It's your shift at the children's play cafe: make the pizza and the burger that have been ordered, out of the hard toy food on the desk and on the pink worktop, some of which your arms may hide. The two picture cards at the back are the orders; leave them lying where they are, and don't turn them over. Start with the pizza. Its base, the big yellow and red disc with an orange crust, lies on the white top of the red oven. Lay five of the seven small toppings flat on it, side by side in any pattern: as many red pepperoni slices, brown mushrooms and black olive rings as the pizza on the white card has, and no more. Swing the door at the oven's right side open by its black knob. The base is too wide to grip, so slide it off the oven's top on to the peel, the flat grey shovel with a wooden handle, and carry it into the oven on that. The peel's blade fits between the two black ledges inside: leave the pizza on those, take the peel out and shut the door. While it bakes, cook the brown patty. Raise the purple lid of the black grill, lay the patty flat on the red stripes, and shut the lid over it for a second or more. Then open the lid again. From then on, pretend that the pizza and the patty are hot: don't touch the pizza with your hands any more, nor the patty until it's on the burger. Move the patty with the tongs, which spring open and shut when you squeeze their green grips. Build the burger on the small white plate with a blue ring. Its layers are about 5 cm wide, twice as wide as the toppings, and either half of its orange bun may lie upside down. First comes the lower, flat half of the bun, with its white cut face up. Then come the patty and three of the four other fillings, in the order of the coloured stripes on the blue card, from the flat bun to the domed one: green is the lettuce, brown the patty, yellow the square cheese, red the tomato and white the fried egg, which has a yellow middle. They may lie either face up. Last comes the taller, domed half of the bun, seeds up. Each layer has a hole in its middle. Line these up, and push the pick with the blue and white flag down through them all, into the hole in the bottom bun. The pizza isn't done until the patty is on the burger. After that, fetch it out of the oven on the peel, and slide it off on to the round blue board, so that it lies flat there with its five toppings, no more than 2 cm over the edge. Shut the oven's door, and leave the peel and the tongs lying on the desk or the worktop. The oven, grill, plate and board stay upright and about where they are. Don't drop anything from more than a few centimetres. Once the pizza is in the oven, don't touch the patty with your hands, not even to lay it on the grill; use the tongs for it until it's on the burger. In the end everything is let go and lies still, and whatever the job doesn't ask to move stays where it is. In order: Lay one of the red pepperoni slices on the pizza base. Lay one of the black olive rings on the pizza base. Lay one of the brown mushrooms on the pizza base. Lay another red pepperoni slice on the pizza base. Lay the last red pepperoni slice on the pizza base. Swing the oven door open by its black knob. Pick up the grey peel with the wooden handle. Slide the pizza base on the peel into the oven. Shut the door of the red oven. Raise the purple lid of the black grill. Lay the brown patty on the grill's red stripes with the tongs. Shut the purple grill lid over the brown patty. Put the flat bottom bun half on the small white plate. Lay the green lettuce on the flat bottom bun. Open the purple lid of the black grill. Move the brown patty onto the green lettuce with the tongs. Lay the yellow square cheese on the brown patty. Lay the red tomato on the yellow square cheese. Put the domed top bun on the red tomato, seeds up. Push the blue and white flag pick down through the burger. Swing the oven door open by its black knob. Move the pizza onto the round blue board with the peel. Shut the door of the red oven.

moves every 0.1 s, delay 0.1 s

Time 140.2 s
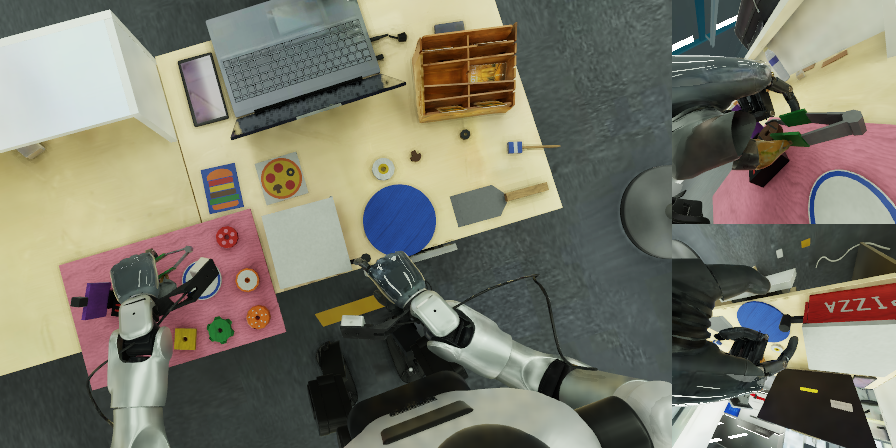C586 R520795245466594506446475581069e607762197 L408798247491600496550501414036e422735159

L485511463498513501490e492492475
L488507473498509501490e494494483
L494504486498503501490e497497492
L497501496
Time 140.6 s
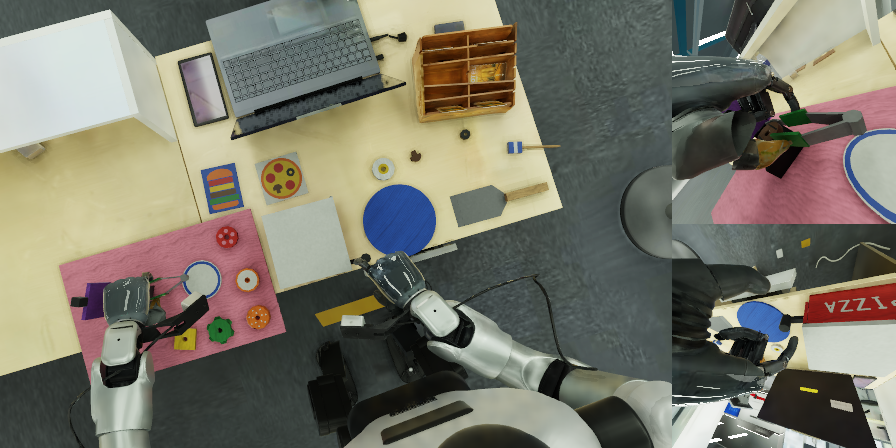C586 R520795245466594506446475581069e607762197 L404801236490599495538500408036e420734152

hold
hold
hold
L498504499
L497507498
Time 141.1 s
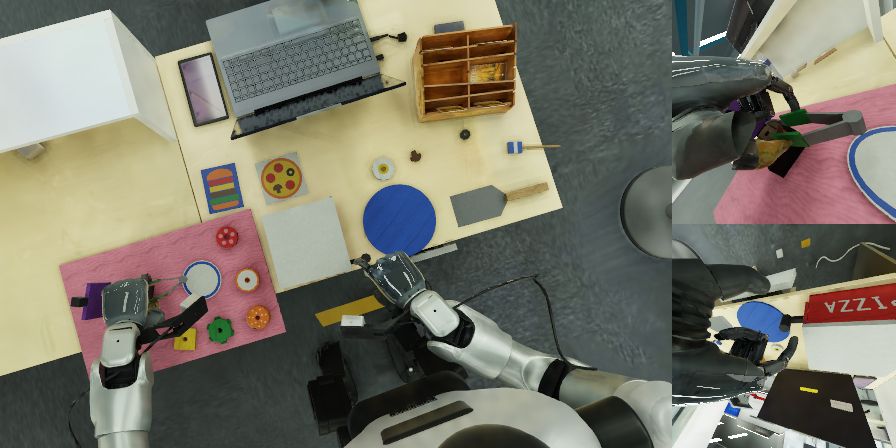C586 R520795245466594506446475581069e607762197 L404801236490599495539499408036e420734152

L498507499
L500506501
L500503501501500500514
L500501501
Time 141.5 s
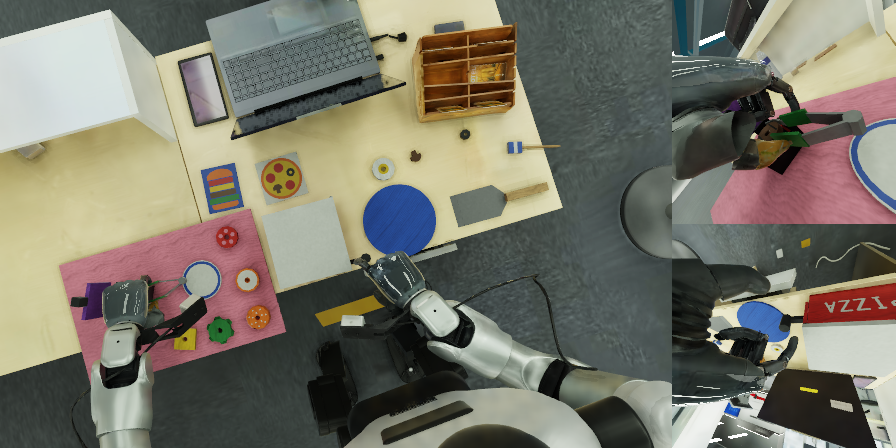C586 R520795245466594506446475581069e607762197 L403804236489599495539500408036e420734153

hold
L500501500500500500496
hold
hold
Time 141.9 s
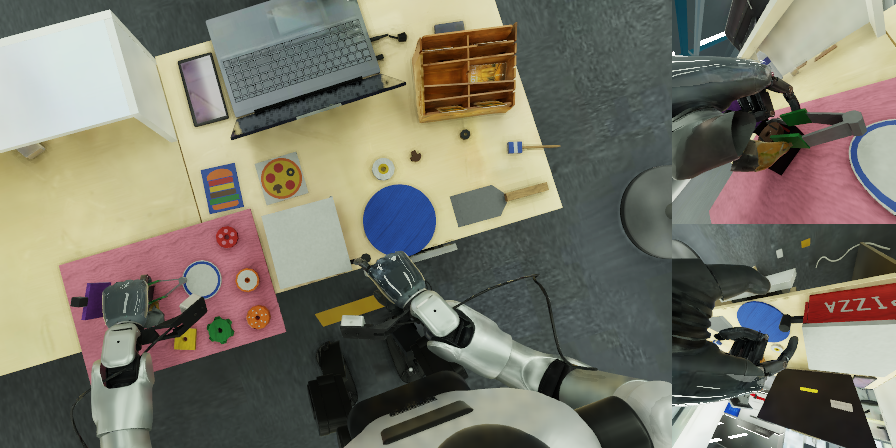C586 R520795245466594506446475581069e607762197 L403804236489599495539500408039e420734153

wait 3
L500500501500500500511
L500500501500500500511
L500499500500500500505
hold
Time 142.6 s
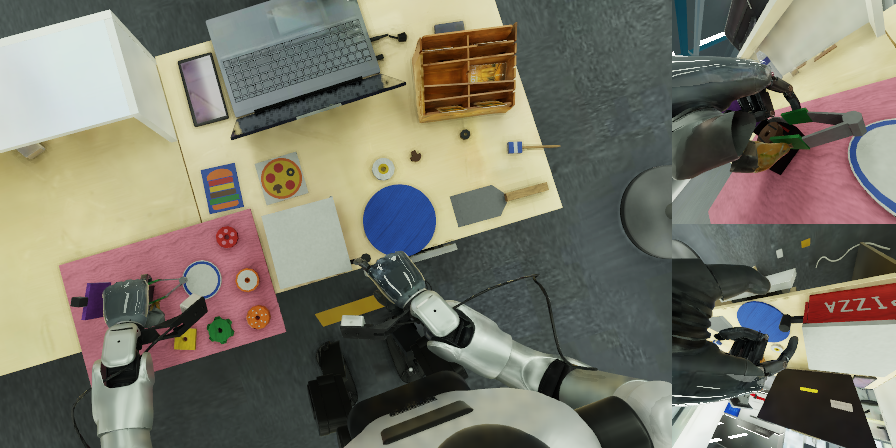C586 R520795245466594506446475581069e607762197 L403804236490599495539500408043e420734153

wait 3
L500500500
L500487500
L500474500
L498481500
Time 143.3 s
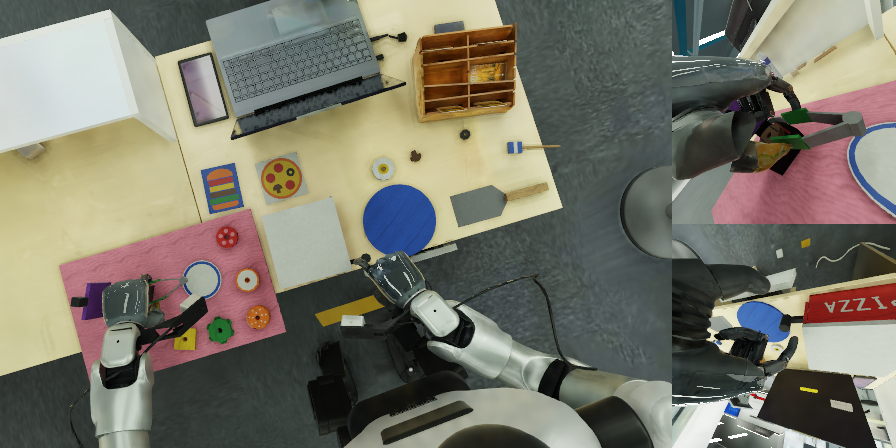C586 R520795245466594506446475581069e607762197 L404799236490599496539500408043e419733152

L498494499
hold
hold
hold
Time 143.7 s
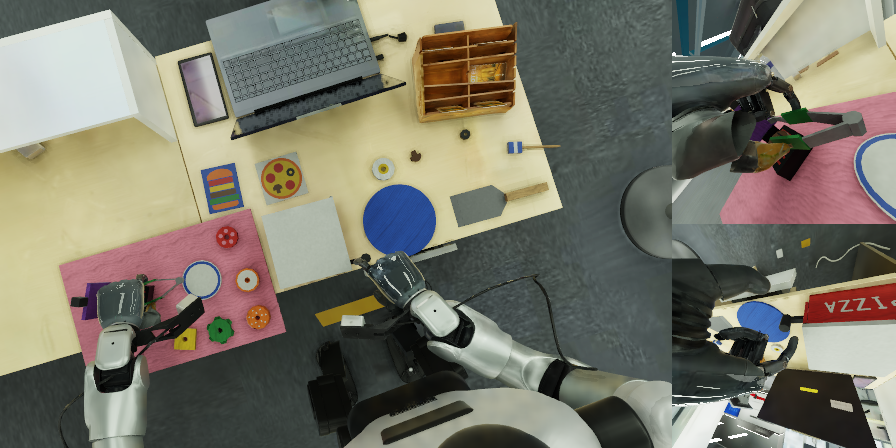C586 R520795245466594506446475581069e607762197 L403797236489599496539500408043e417731149

L502497487500502500500
L504493475500503500500
L502493468499503500500
L502493466499504500500
L501494466499504500500
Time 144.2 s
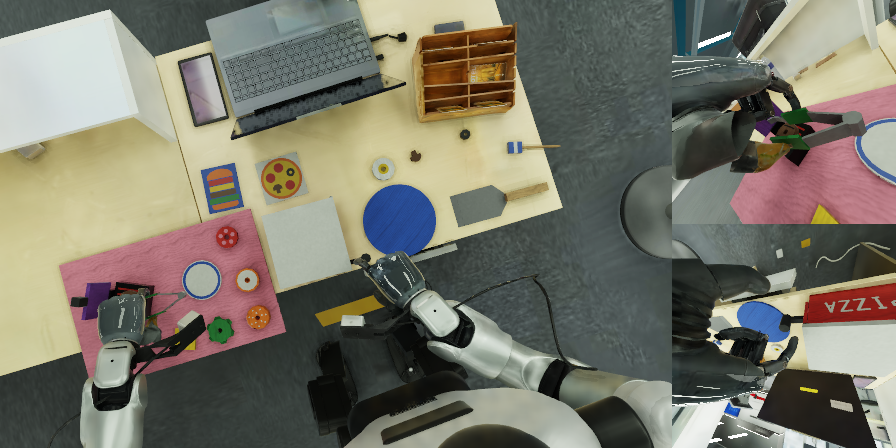C586 R520795245466594506446475581069e607762197 L405794226490599497534500406043e415726141

L499496465499504500500
L494502466499505500500
L489506467499505500500
L483511471499504500500
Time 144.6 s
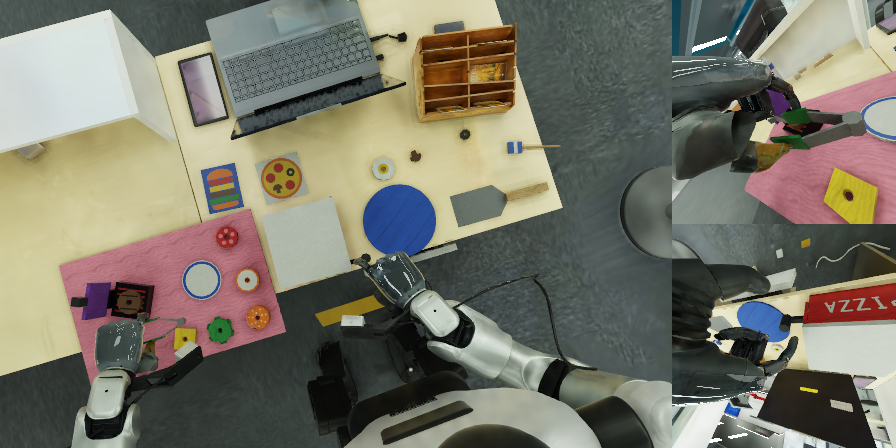C586 R520795245466594506446475581069e607762197 L404793214491600498528501404043e413719134

L479514476499504500500
L477517481499504500500
L477519486500503500500
L479517491501502499500
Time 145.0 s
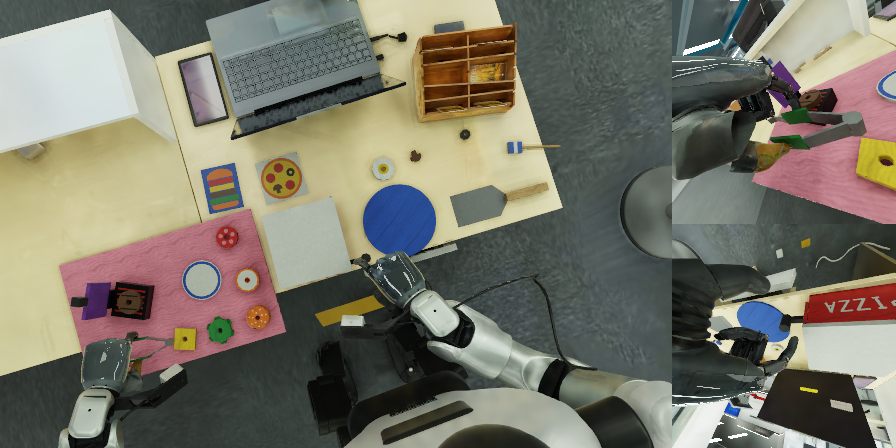C586 R520795245466594506446475581069e607762197 L395800205491600497522499402043e413719133

L483514494501502499500
L487511496
L493507499
L494506499500501500500
